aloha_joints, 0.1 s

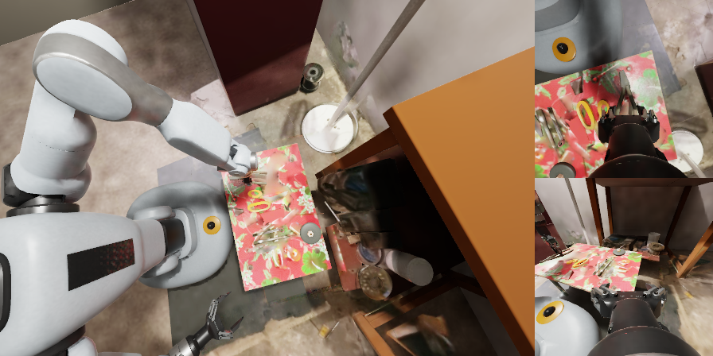R joints -120 74 70 137 20 -32 -36, 300 -317 135, 78 23 -59, 29 -96 0, 102. L joints 123 73 -47 -98 22 -29 11, 455 185 56, 3 -3 -100, 26 96 -2, 62. Camera 504 40 888, 4 14 -99, 97 -23 0
[2.151, 1.279, -0.812, -1.717, 0.391, -0.501, 0.193, 0.61, -2.094, 1.294, 1.227, 2.389, 0.344, -0.567, -0.626, 1.00]

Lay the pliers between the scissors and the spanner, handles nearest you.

[2.156, 1.266, -0.847, -1.736, 0.220, -0.427, 0.301, 0.21, -2.094, 1.294, 1.227, 2.389, 0.344, -0.567, -0.626, 1.00]
